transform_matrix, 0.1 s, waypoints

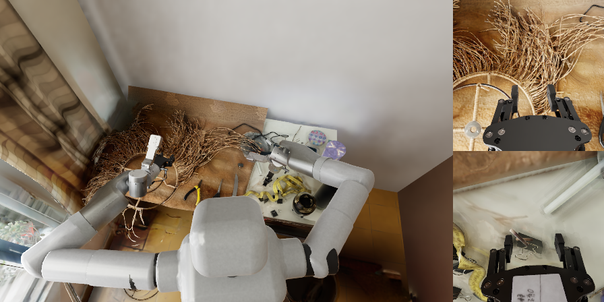R 437 -218 11, 7 9 -99, 84 -54 1, 56. L 470 239 238, 76 -21 -62, -27 -96 0, 39. Camera -94 18 1224, 50 -3 -86, -7 -100 0
right matrix: 0.536 0.842 0.065 0.437 0.837 -0.540 0.087 -0.218 0.108 0.008 -0.994 0.011; gripper: 0.056
left matrix: 0.594 -0.273 0.757 0.470 -0.170 -0.962 -0.214 0.239 0.786 -0.001 -0.618 0.238; gripper: 0.039

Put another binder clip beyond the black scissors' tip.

right matrix: 0.538 0.841 0.061 0.437 0.836 -0.542 0.090 -0.218 0.109 0.003 -0.994 0.005; gripper: 0.057
left matrix: 0.596 -0.273 0.755 0.470 -0.170 -0.962 -0.214 0.239 0.785 -0.001 -0.619 0.237; gripper: 0.040
